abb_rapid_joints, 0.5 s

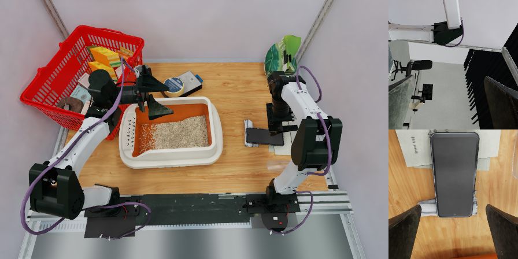R joints 0 96 77 -74 19 96, 292 -329 107, -5 -32 -94, -100 10 2, 88. L joints -13 72 53 28 74 -108, 233 77 371, 5 -100 5, 17 6 98, 88. Camera -182 22 934, 48 -3 -87, -3 -100 2
T_ROB_R: MoveAbsJ [-0.2,96.0,77.1,-73.6,18.6,95.8], vmax, fine, tool0;
T_ROB_R: g_MoveTo 87.8;
T_ROB_L: MoveAbsJ [-13.3,72.2,53.1,27.7,73.9,-108.0], vmax, fine, tool0;
T_ROB_L: g_MoveTo 87.8;

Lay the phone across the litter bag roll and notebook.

T_ROB_R: MoveAbsJ [-0.2,96.4,77.8,-72.5,18.1,95.8], vmax, fine, tool0;
T_ROB_R: g_MoveTo 88.2;
T_ROB_L: g_MoveTo 88.2;
